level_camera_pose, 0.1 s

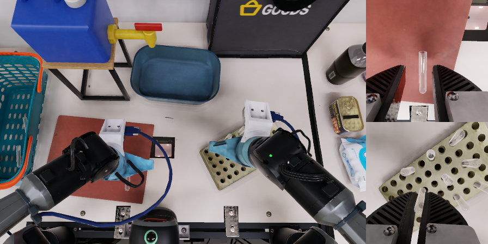R 139 606 107, -2 97 22, 99 5 -10, 9. L -147 655 65, -1 100 2, 100 1 0, 32. Camera 849, 0 96 28, 100 0 0
R535651277498597522599505490009 L463664266499600502600501500032

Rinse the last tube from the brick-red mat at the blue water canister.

R535653277499598520599503489000 L464666266499600502600501500032
